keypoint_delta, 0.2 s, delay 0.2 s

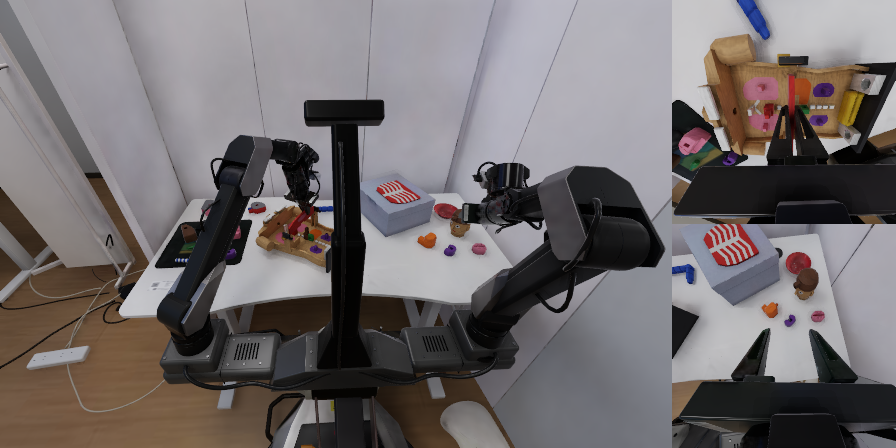R 374 451 626, 7 65 76, 99 1 -10, 51. L -101 551 794, 14 96 23, 87 -1 -49, 6. Camera 673, 0 61 80, 100 0 0

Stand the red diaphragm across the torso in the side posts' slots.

R500500500495500500504500500 L499506502494501503505500497
